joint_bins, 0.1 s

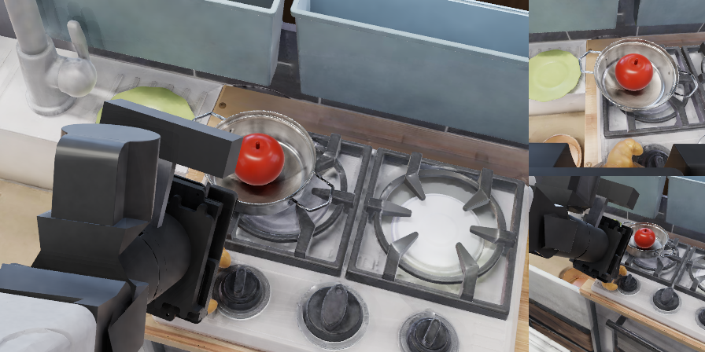R joints 7 67 21 2 9 8, 271 12 17, 71 -7 -70, -10 -100 1, 30. Camera 5 -132 595, 54 15 -83, 28 -96 0

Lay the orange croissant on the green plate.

129 124 132 120 129 128 56
